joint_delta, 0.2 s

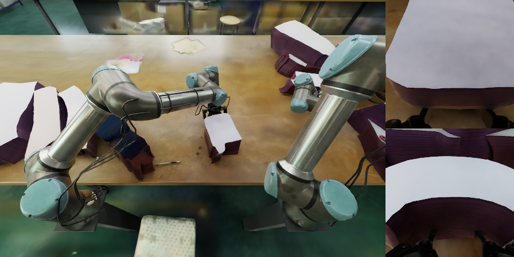R joints 65 -57 113 -163 -130 -114, 526 -767 38, -9 -67 -73, -99 13 0, 57. L joints 37 -32 52 -95 -122 -61, 457 -143 17, -56 -13 -82, -22 98 -1, 75. Camera -112 -2 762, 58 0 -81, 0 -100 0

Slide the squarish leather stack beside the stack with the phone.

R514470498540497516500 L484512472535510528499
